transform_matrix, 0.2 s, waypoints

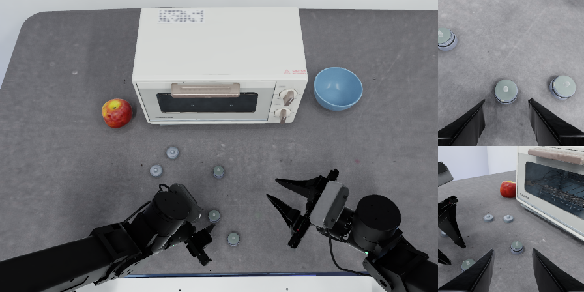R 223 -91 133, 57 79 -21, 81 -58 0, 36. L 193 56 42, 38 -55 -75, -82 -57 -1, 40. Camera 5 23 779, 44 0 -90, -2 -100 -1
right matrix: 0.127 0.812 0.569 0.223 0.171 -0.583 0.794 -0.091 0.977 -0.004 -0.213 0.133; gripper: 0.036
left matrix: 0.420 -0.823 0.383 0.193 -0.616 -0.569 -0.546 0.056 0.667 -0.006 -0.745 0.042; gripper: 0.040

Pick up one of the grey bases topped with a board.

right matrix: 0.125 0.813 0.569 0.223 0.170 -0.582 0.795 -0.091 0.978 -0.002 -0.211 0.133; gripper: 0.037
left matrix: 0.419 -0.822 0.386 0.196 -0.616 -0.570 -0.545 0.051 0.667 -0.009 -0.745 0.036; gripper: 0.039
